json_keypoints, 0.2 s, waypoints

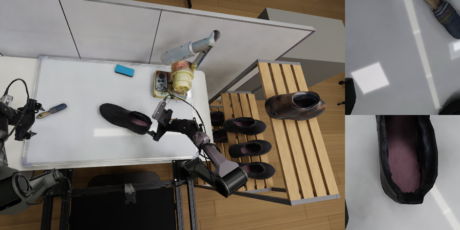R 220 -135 176, 27 49 -83, 86 -51 -3, 95. L 245 363 178, 16 -12 -98, 94 -28 19, 95. Camera 2 7 1057, 27 -25 -93, -9 -97 24
{"right": {"points": [187.5, -193.8, 275.8, 170.1, -105.2, 178.0, 269.1, -163.9, 175.0]}, "left": {"points": [225.6, 377.2, 295.4, 299.2, 346.7, 188.8, 190.7, 378.6, 167.0]}}

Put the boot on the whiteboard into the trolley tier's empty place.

{"right": {"points": [193.9, -185.2, 271.8, 176.4, -98.3, 172.7, 277.2, -152.4, 173.6]}, "left": {"points": [262.4, 421.5, 258.6, 336.6, 399.7, 150.6, 224.3, 385.4, 136.6]}}
